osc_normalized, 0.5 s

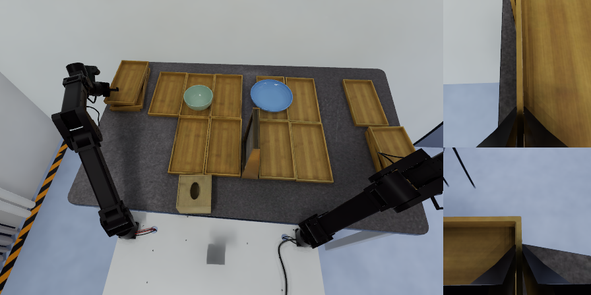R 172 -736 63, 4 -66 -75, -100 -7 0, 5. L 596 529 63, 65 -3 -76, -4 -100 1, 5. Camera -135 -31 834, 50 3 -86, 4 -100 -1

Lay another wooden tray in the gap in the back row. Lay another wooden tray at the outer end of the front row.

[0.112, 0.077, 0.285, 0.013, 0.007, -0.006, 1.00, -0.124, -0.067, 0.278, 0.001, 0.000, -0.002, 1.00]
